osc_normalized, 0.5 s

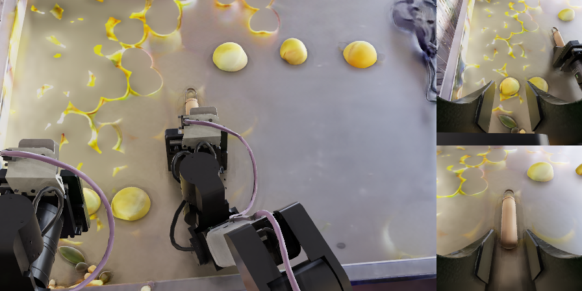R 604 23 18, 100 8 -5, 8 -100 0, 48. L 421 207 148, 97 -1 -22, -1 -100 0, 47. Camera -1 1 852, 57 -2 -82, -1 -100 2

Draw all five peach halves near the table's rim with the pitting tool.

[-0.005, -0.003, -0.010, -0.003, 0.006, 0.000, 0.89, 0.001, 0.000, 0.002, 0.000, -0.003, 0.000, -0.10]
